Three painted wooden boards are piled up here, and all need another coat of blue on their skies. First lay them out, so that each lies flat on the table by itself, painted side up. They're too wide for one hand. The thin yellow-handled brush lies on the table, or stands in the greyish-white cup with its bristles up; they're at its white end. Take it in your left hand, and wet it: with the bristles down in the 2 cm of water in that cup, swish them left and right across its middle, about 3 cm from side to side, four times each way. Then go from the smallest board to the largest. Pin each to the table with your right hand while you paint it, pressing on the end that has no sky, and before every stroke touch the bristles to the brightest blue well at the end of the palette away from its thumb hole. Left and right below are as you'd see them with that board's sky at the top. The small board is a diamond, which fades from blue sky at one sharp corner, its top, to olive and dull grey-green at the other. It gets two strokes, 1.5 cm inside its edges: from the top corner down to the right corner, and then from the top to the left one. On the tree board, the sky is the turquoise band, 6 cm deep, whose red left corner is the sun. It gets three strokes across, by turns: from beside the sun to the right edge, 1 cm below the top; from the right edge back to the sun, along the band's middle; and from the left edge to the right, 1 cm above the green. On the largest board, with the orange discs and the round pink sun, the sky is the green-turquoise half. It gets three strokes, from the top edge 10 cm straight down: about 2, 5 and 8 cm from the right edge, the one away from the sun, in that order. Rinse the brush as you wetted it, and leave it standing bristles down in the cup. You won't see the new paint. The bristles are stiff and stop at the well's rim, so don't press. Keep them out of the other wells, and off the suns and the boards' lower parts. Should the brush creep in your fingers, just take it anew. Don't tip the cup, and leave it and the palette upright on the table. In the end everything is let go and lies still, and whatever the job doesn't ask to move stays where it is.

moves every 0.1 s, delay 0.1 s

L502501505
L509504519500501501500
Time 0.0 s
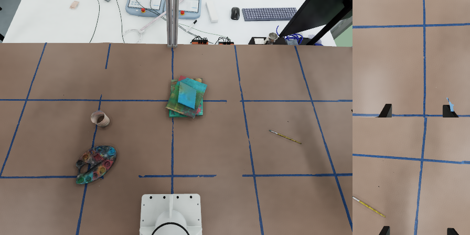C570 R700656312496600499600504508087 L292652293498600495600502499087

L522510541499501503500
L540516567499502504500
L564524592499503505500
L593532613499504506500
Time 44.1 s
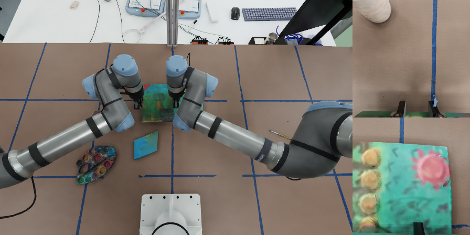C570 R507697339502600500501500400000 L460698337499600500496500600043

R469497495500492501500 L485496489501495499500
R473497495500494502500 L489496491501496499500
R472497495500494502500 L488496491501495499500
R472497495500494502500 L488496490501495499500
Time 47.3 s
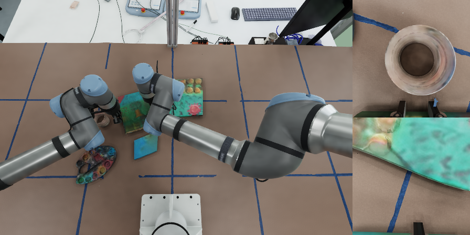C570 R478705337502600500530500405000 L433706322499600500468500595043

R498501498
R501502499
R504501499 L497499499
R508500500 L494497499
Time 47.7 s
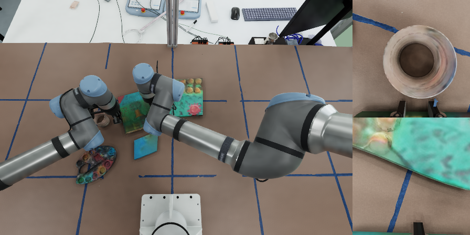C570 R477705337501600500530500405000 L433706322500600500469500595043

R508494501500500501518 L495491499500500500489
R508489501500500500518 L495485499500500500489
R506484501500500500518 L497480499500500500489
R504481500500500500517 L498477500
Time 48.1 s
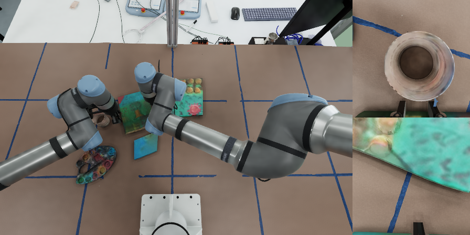C570 R478703337500600500531500405015 L432704322500600501469500595038

R503479500 L499475500500500500494
R502479499 L499474500
R502478499 L500474500
R502484499 L500480500
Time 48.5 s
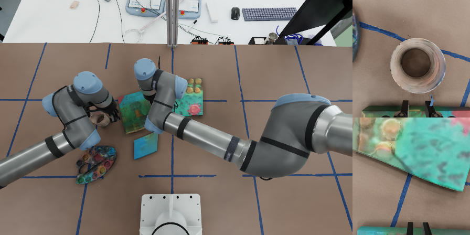C570 R479698337500600500531500405018 L431698322500600500469500595032

R502489499 L500486500
R502495499 L500491501
R502498500 L500495501
L500497501
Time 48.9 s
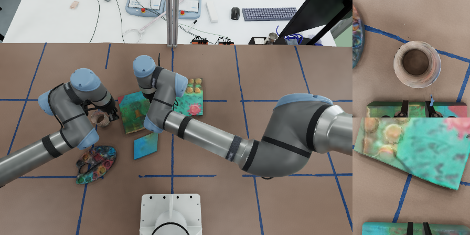C570 R479695337500600500531500405018 L431695322500600500469500595032

R502501500
R502501499
R501501499
hold
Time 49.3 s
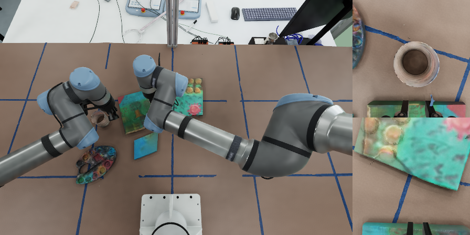C570 R479695337500600500531500405018 L431694322500600500469500595032

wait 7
R502501500500499500500
R510503501500496500500
R521506501500491500500
R536508501501485500500
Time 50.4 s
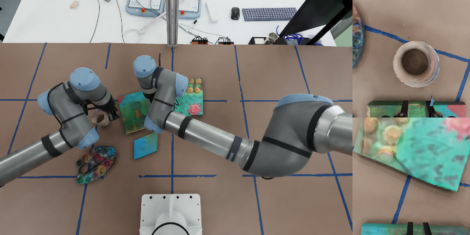C570 R480696337500600500533500405018 L431695322500600500469500595032

R552509501501478500500
R567509501502473499500
R580508498503468499500
R592505494503464499500
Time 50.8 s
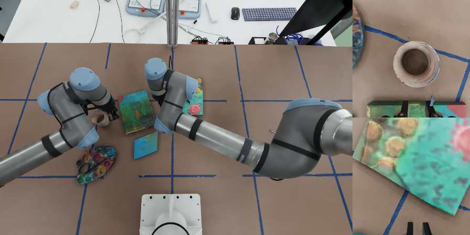C570 R493698337500600501550501413018 L431695322500600500469500595032

R601500490503460499500
R608494485503458498500
R611488479503456498500
R611482475503456498500
